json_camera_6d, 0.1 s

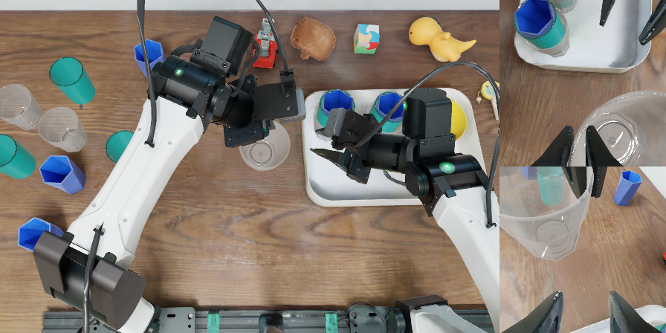R 122 -42 723, -80 -17 58, 31 -94 16, 32. L 31 -73 710, 53 13 84, 11 97 -22, 10. Camera 906, 1 -32 -95
{"right": {"position": [0.122, -0.042, 0.723], "rotation": [-0.518, -0.305, -0.799, 0.311, -0.937, 0.157], "gripper": 0.032}, "left": {"position": [0.031, -0.073, 0.710], "rotation": [0.839, -0.212, -0.502, 0.110, 0.968, -0.225], "gripper": 0.010}}

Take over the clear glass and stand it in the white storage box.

{"right": {"position": [0.089, -0.036, 0.693], "rotation": [-0.576, -0.221, -0.787, 0.255, -0.963, 0.084], "gripper": 0.030}, "left": {"position": [0.030, -0.084, 0.722], "rotation": [0.858, -0.239, -0.454, 0.148, 0.963, -0.227], "gripper": 0.000}}
